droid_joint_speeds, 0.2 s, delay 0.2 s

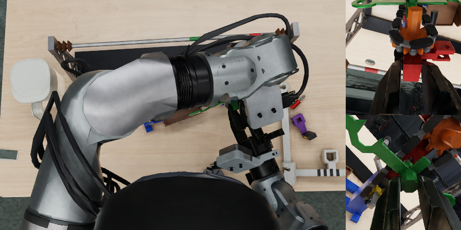R joints -4 -22 30 18 -36 -26 -32, 253 -93 140, 93 38 1, 26 -65 71, 16. L joints -115 7 -99 26 -3 11 -74, 300 -73 231, 26 9 -96, -35 94 -1, 20. Camera 109 20 821, 18 0 -98, 2 -100 0

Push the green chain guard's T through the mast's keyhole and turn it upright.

[-0.01, 0.06, 0.00, 0.01, 0.02, 0.02, -0.01, 1.00, 0.02, -0.03, 0.02, 0.09, -0.01, -0.15, -0.04, 1.00]
